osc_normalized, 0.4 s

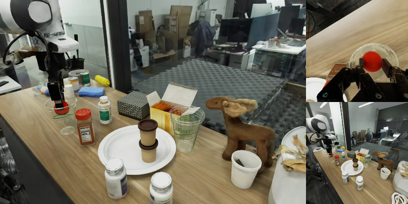R 524 280 102, -3 0 -100, 49 87 -2, 39. Camera 304 -337 392, 65 62 -44, 69 -72 -1

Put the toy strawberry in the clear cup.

[0.000, 0.002, -0.070, -0.001, 0.003, -0.007, 1.00]
